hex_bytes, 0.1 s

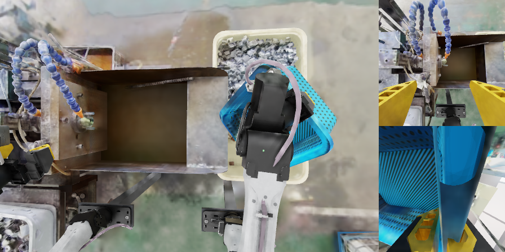R 188 587 52, 66 68 33, 52 -73 45, 4. L -464 522 -56, -1 87 50, 100 2 -1, 94. Camera 1022, -13 99 0, 99 13 0

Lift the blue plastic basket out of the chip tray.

85177881B93579E870FFF800800800800800800000
